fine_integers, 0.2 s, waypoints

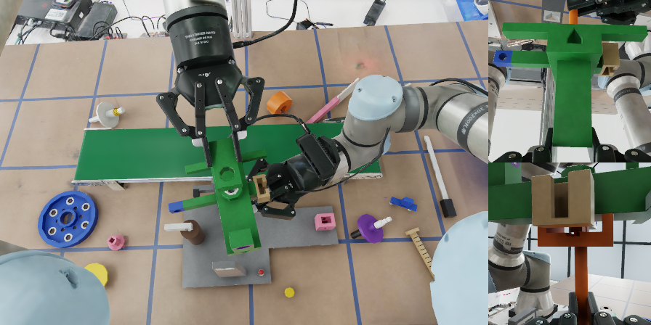R 338 10 259, -44 89 9, 90 44 5, 12. L 352 18 443, -86 -14 -48, 17 -98 -3, 33. Camera 179 -22 807, 41 3 -91, -2 -100 -5
33801,999,25851,-7799,-13422,-9335,1173,35230,1836,44304,26394,2475,-15608,3326

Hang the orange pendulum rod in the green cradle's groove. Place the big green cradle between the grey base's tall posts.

33667,901,25520,-7861,-13281,-9241,3,35260,1860,44265,26403,2382,-15638,0
